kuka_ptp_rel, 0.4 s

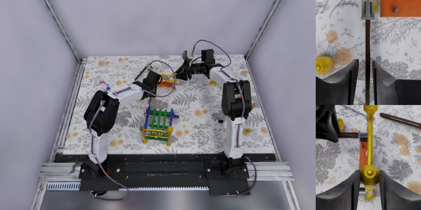R joints 8 128 99 -12 -69 -40, 495 -76 143, 12 97 -22, 99 -12 1, 25. L joints -35 116 81 -17 -19 -19, 432 68 57, 67 -6 -74, -14 -99 -5, 19. Camera -180 10 949, 51 2 -86, 0 -100 -2

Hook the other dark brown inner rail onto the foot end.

R: GRIP(0.0)
L: PTP_REL {A1 11.80, A2 -0.91, A3 -2.10, A4 17.27, A5 17.84, A6 20.46}
L: GRIP(28.6)
